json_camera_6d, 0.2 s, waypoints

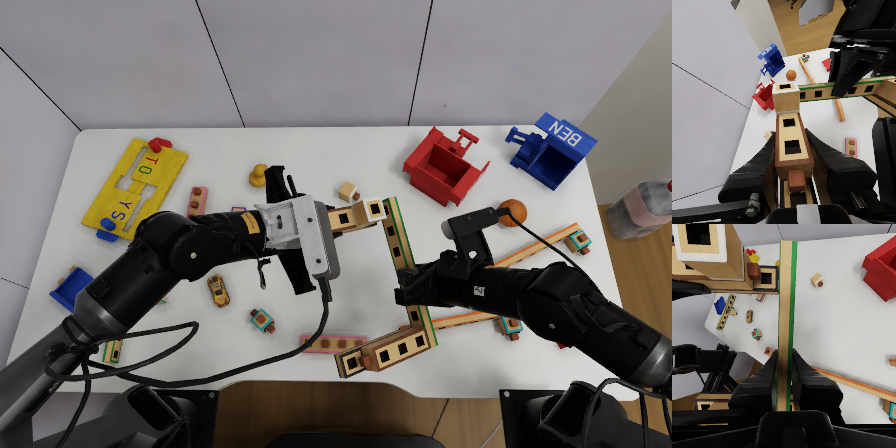R 108 74 632, -54 -2 84, 83 -17 53, 15. L -10 -1 596, 68 -10 73, 26 96 -11, 31. Camera 854, -4 -40 -92
{"right": {"position": [0.108, 0.074, 0.632], "rotation": [-0.130, -0.986, -0.108, 0.830, -0.167, 0.532], "gripper": 0.015}, "left": {"position": [-0.010, -0.001, 0.596], "rotation": [0.686, -0.268, -0.677, 0.262, 0.958, -0.113], "gripper": 0.031}}

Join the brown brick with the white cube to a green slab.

{"right": {"position": [0.103, 0.071, 0.619], "rotation": [-0.118, -0.986, -0.120, 0.812, -0.165, 0.560], "gripper": 0.000}, "left": {"position": [-0.001, -0.003, 0.597], "rotation": [0.687, -0.261, -0.679, 0.259, 0.960, -0.108], "gripper": 0.000}}
